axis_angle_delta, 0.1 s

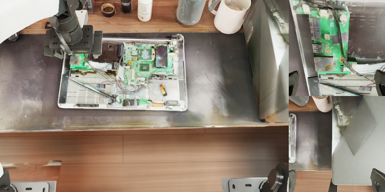R 271 -345 308, 44 3 -90, 1 -100 -3, 90. L 366 162 57, 1 -1 -100, 0 -100 1, 90. Camera -23 4 731, 37 -3 -93, -2 -100 2

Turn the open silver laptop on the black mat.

left position: -0.4 -0.1 -0.8; rotation: 0.40 0.03 -0.92 1.2
